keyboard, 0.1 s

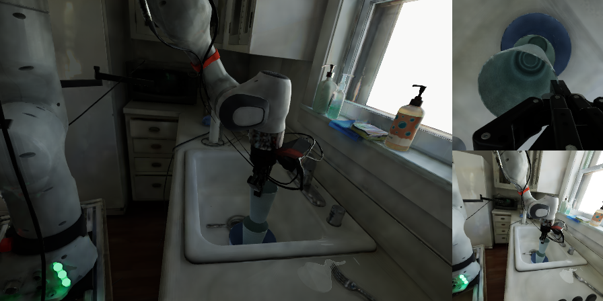R 141 383 551, 8 99 8, -52 11 -85, 3. Camera 479, 5 42 91, 99 -11 0

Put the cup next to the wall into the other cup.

> f8 x3
